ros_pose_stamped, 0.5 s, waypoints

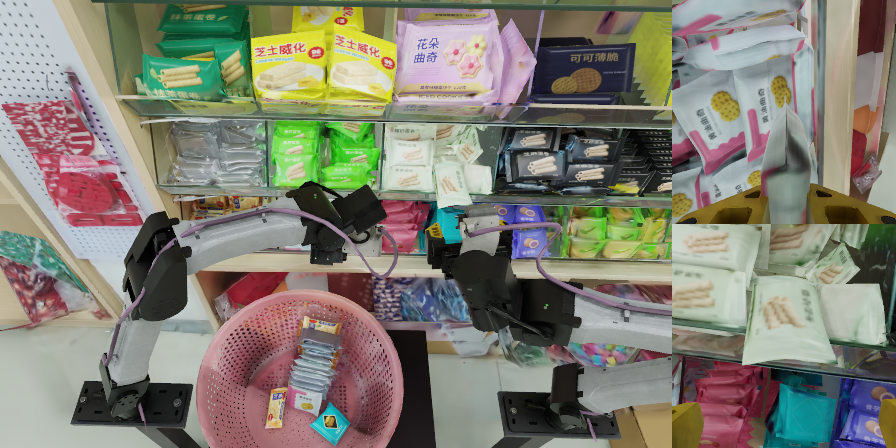R 224 -191 286, 98 6 -17, 8 -99 11, 78. L 291 34 141, 52 -1 -86, -85 5 -52, 13. Camera -263 14 954, 59 1 -81, 2 -100 0
right_pose: {position: {x: 0.2242, y: -0.1911, z: 0.2857}, orientation: {x: 0.762, y: 0.068, z: 0.644, w: 0.017}}
right_gripper: {position: 0.0779}
left_pose: {position: {x: 0.2908, y: 0.0343, z: 0.1415}, orientation: {x: -0.665, y: 0.697, z: -0.188, w: 0.193}}
left_gripper: {position: 0.0126}

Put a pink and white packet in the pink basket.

right_pose: {position: {x: 0.2714, y: -0.1836, z: 0.2791}, orientation: {x: 0.760, y: 0.075, z: 0.645, w: -0.001}}
right_gripper: {position: 0.0782}
left_pose: {position: {x: 0.2138, y: 0.0672, z: 0.1259}, orientation: {x: -0.507, y: 0.826, z: -0.198, w: 0.144}}
left_gripper: {position: 0.0090}
